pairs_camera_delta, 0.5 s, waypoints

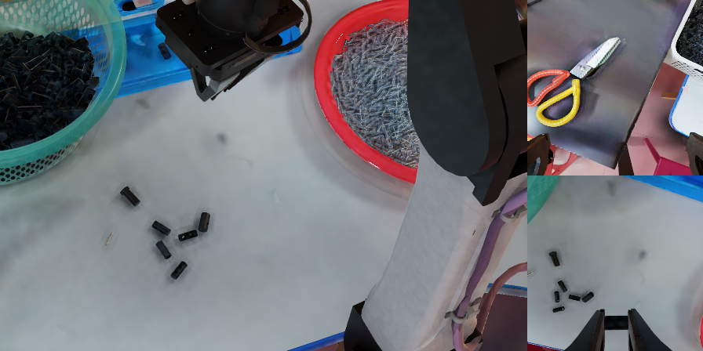R -42 -78 830, -19 54 82, 74 -46 48, 15. L -394 166 367, -48 18 86, 65 -58 49, 90. Camera 765, 15 -54 -83

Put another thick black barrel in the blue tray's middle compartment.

R: position x=-29 y=-77 z=+88 rotation rx=-4.4 ry=-0.7 rz=+6.2 grip=-4 | L: position x=+0 y=+0 z=+0
